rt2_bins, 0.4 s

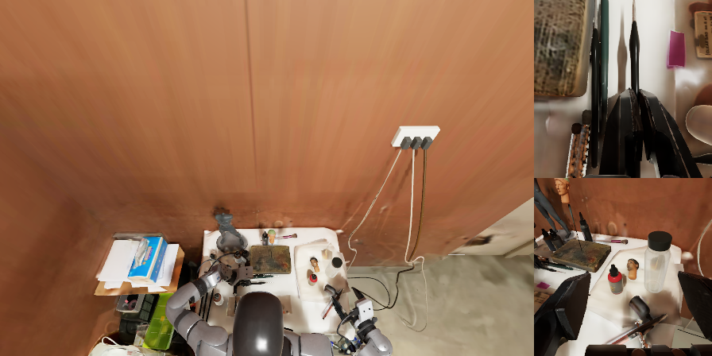R 171 -281 184, 90 37 -25, 37 -93 -6, 80. L 252 72 26, -1 -62 -79, -99 -8 7, 4. Camera -54 -10 1087, 65 1 -76, 1 -100 0

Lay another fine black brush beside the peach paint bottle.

0 128 128 128 128 128 128 0 128 128 128 128 128 128 255
